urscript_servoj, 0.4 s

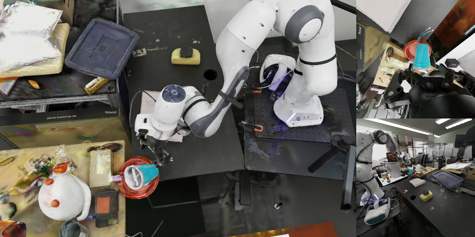R joints 0 24 30 -116 -15 158 -9, 590 358 217, 26 26 -93, -73 68 -1, 88. Camera 443 720 1252, 5 -46 -89, -100 -10 0
servoj([0.0040, 0.4202, 0.5285, -2.0214, -0.2677, 2.7519, -0.1611])
rq_move(0)

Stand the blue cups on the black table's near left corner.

servoj([-0.0254, 0.4538, 0.5612, -1.9866, -0.2588, 2.7394, -0.1961])
rq_move(1)
